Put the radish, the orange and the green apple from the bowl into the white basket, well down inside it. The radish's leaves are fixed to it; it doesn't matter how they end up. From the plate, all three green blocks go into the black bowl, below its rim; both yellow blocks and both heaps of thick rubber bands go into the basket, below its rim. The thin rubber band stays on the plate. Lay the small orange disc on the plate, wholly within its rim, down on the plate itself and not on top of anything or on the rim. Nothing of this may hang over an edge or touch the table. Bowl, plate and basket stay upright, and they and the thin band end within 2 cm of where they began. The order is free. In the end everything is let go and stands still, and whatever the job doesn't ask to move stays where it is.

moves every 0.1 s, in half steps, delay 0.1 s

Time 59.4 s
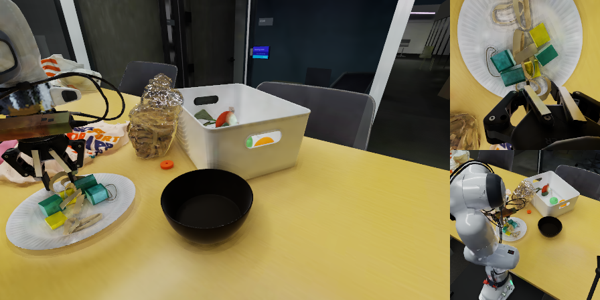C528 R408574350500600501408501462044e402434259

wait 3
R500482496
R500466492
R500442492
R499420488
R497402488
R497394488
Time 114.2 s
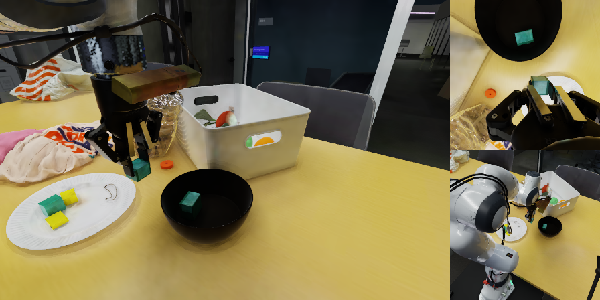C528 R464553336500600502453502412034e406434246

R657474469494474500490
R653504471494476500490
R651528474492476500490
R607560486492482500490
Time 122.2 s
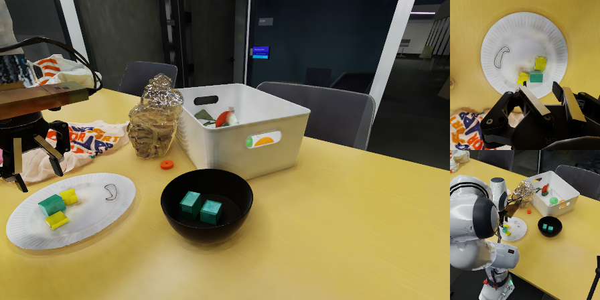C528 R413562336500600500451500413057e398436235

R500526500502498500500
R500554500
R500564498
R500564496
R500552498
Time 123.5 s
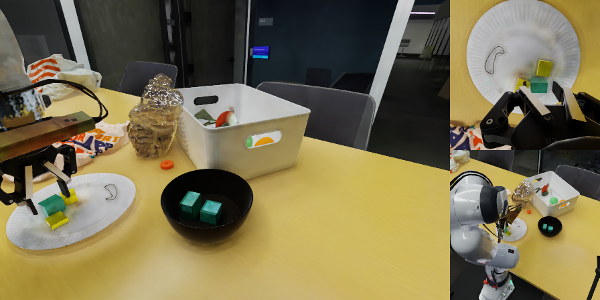C528 R413574335500600500452500413055e400435245

R500498502500498500460
R500498502500498500460
R502498502500498500460
R502498502500498500465
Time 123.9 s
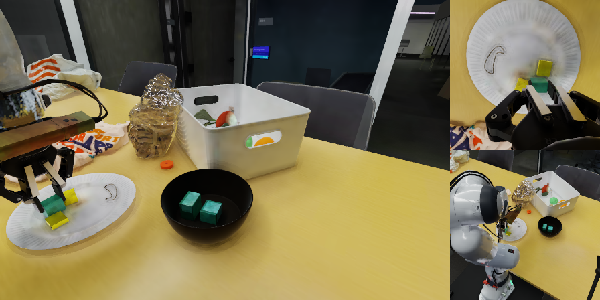C528 R413574335500600500452500412032e400435245

R502498502500498500468
R502498502500498500468
R502498502500498500468
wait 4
R502484498
R502470496
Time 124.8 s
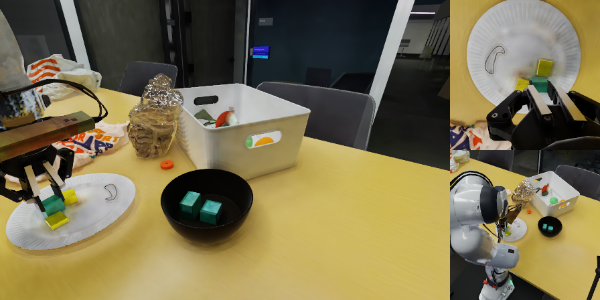C528 R413574335500600501452500412032e400435244

R502456494
R499444488
R499434486
R499426486
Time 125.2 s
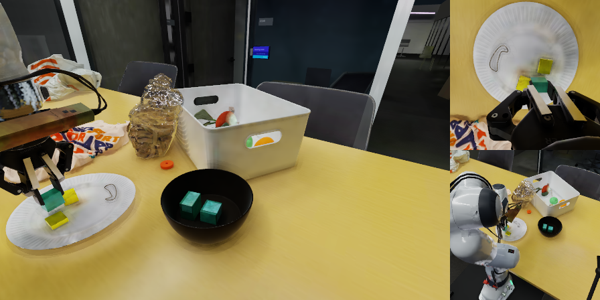C528 R413569336500600501452501412032e400435240

R499444486
R501462486
R501480484
R501492484
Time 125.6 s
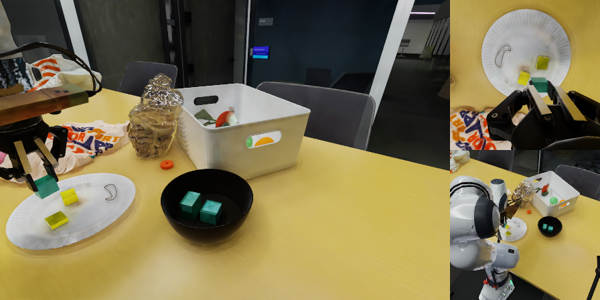C528 R413562336500600502452502412032e399437233

R501496484
R501496484
R501496484
R501496486
R501496486
R501496486
R501496486
R501496486
R501494488
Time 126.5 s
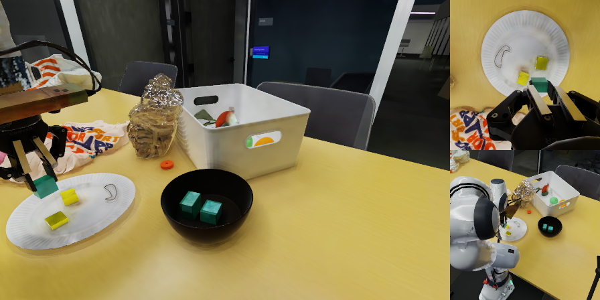C528 R413562335500600501452501412032e398437233

R500494492
R500496496
hold
hold
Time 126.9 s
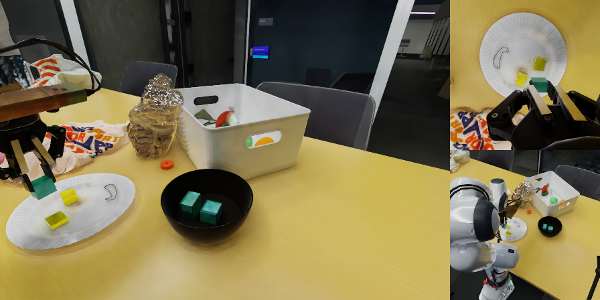C528 R413562334500600501452500412032e398437232

hold
R534492496498496500490
R568484494500492500490
R610474494500488500490
R638468494500484500490
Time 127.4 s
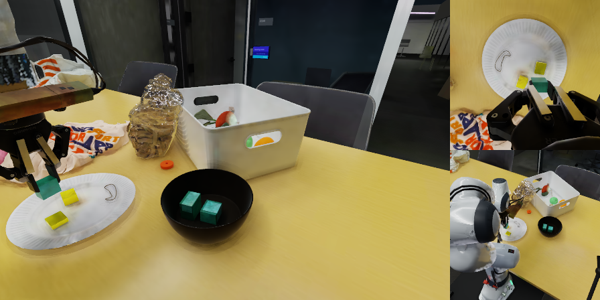C528 R422560333500600500457500410032e399437231

R650464496500484500490
R652464495500482500490
R652466497498482500490
R652470499496480500490
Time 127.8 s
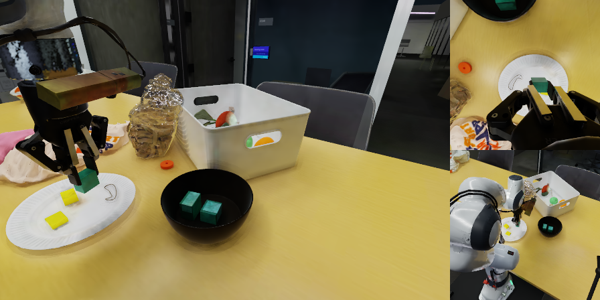C528 R445553331500600502466502406032e401437232

R654476501496480500490
R656480503496478500490
R658484503494480500490
R658486503494480500490
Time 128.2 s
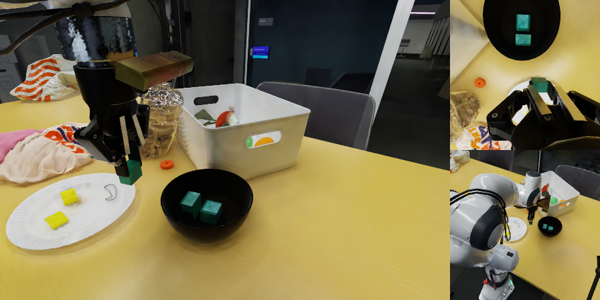C528 R464549330500600503475503403032e405436237

R661496505494482500490
R663506505494482500490
R657532507494486500490
R647554510494490500490
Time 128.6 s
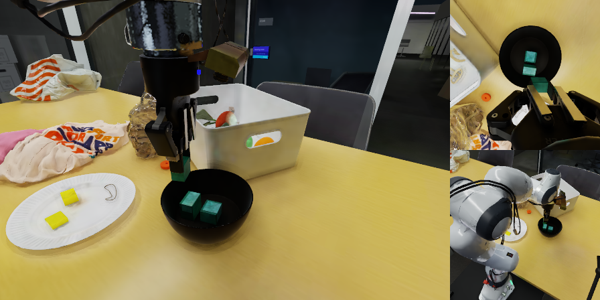C528 R489548327500600502484502401032e412435248

R613572516494494500490
R585582521
R555584525
R535582524
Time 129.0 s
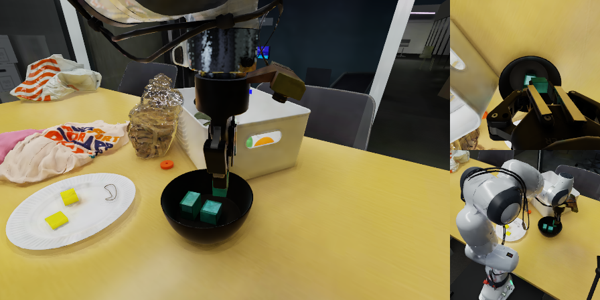C528 R500557327499600499486499401032e419435260

R523578521
R519574519
R515566517
R513562515
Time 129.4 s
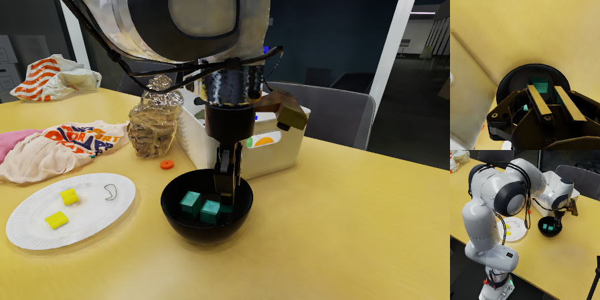C528 R502566328499600498487498401032e422437267

R509546514
R507534512
R507524512
R505518514506500500490
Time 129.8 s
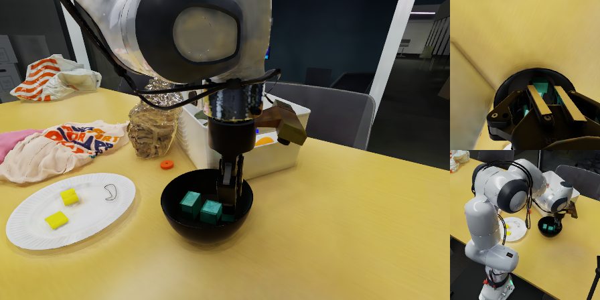C528 R502569328499600497487497401032e423438270

R505516514506500500490
R505516512
R507516512
R507516512
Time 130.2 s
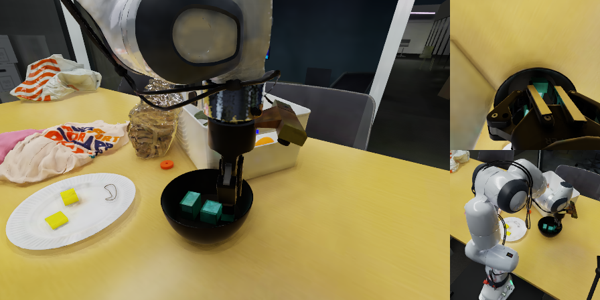C528 R502569328499600498488498401032e423438270

R507516512
R507516512
R507516512
R504516508
R502514506
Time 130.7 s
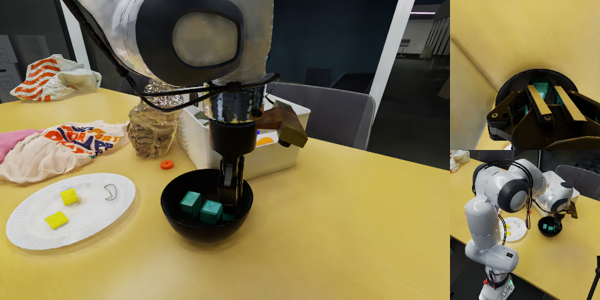C528 R503570329499600500487499401032e424438271

R500508504
R500504504
hold
hold
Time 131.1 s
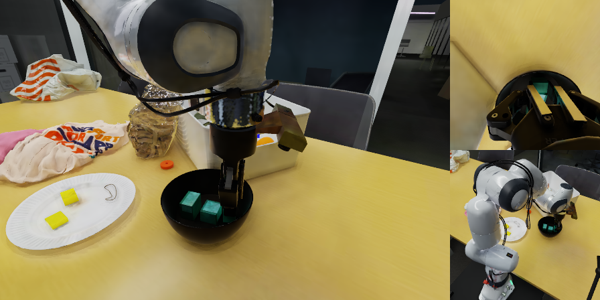C528 R503571329499600500487499401032e424438272

hold
R500500502502500500516
R500500502500500500516
R500500500500500500516
R498500500500500500509
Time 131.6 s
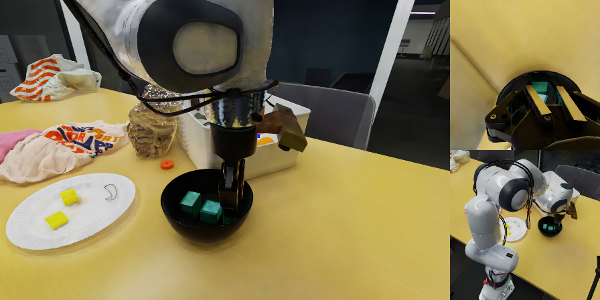C528 R503571330499600500487500401047e424438272

hold
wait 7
R498472500
R498442500
R480414503500514500500
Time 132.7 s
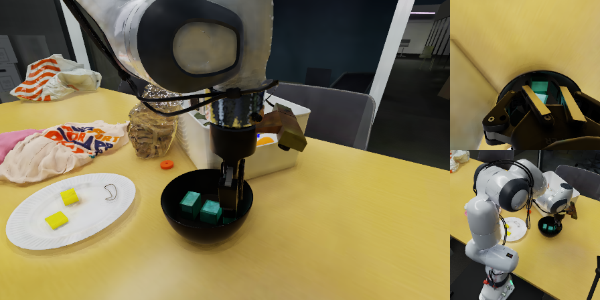C528 R503570330500600501487501401048e423438270

R462394502498526500500
R428392506498546500500
R402396507498560500500
R383412517496570502500
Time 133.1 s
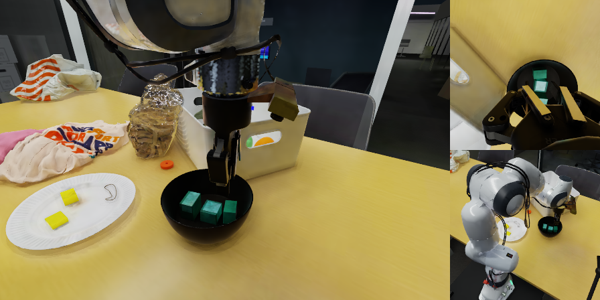C528 R497556334500600502470502405048e419436262

R373428521496572502500
R377446529496574500500
R386462534496576500500
R392476542494578500500
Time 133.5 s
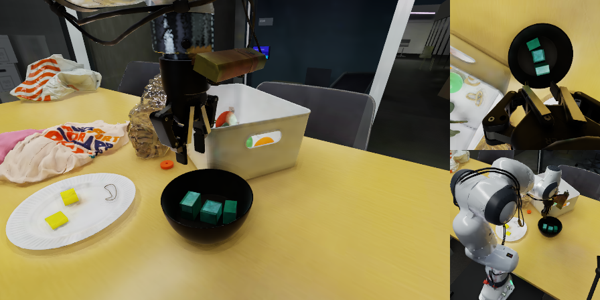C528 R480547341499600503438502421048e412434254

R395486552494578500500
R403496562494580500500
R412504569496580502500
R428516580508574506500
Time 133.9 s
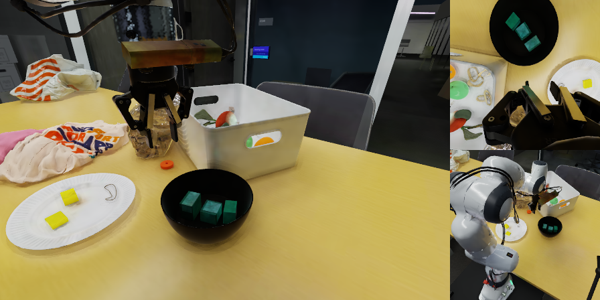C528 R463546352500600502411501454048e409434255

R447526593518568507500
R474542606533562508505
R488558609541560510505
R500570608547556509505
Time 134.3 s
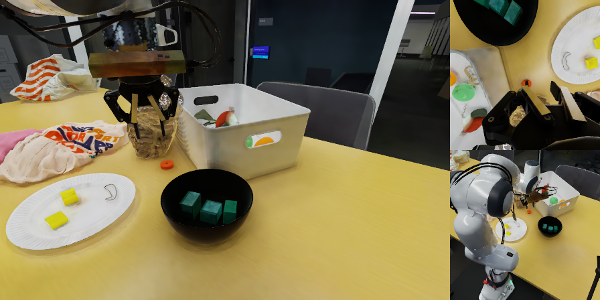C528 R459551368499598521402503483053e411435262

R506576606549554509500
R504582580537542508500
R503586554522526505500
R502562530510512501500
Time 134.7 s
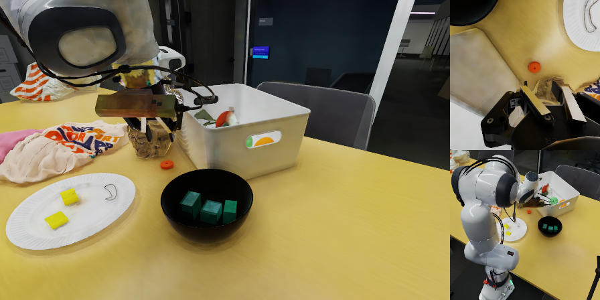C528 R459561379501592540400500504054e413436271

R501534518
R501508516
R499494516
R497492516
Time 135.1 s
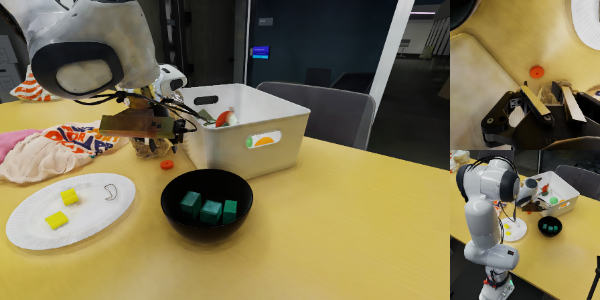C528 R460566380502591540400500506054e414438276

R497494514
R497498510
R496500508
R496500506
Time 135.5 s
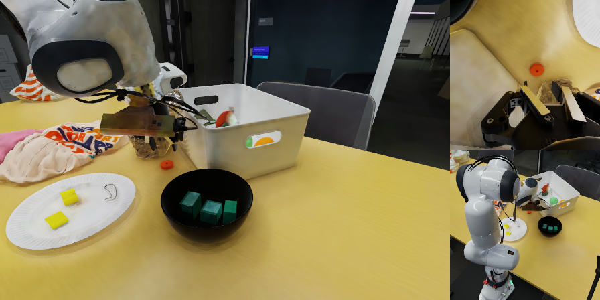C528 R460566380502591541400500506054e414438276

R496500506
R496500506
R496500506
R496500506
R498500506
R500500504
R504502504
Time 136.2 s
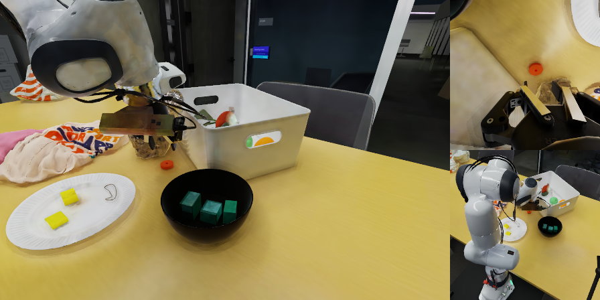C528 R459565381502591541400500505054e414438277

R504502502
R504502502
R504502500
R504504500
R504504500
R502504500
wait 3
R504530502
R506556504
R506568506
R504570506
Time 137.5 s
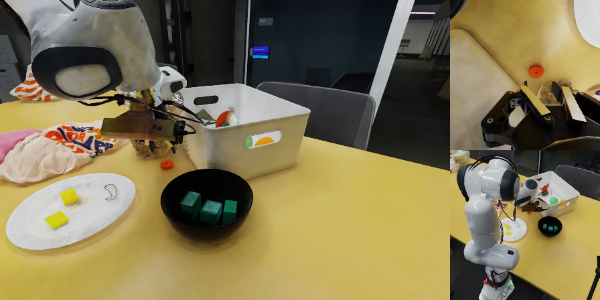C528 R459572381502591541400499506054e415440281

R504558508
R504546508
R506526508
R508512506
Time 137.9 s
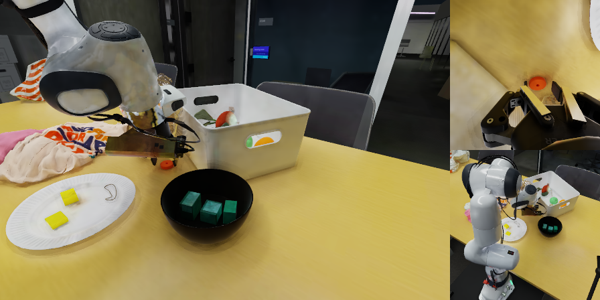C528 R459579381502591541400500505054e416442286

R506502506
R506498504
R504496504
R504498502
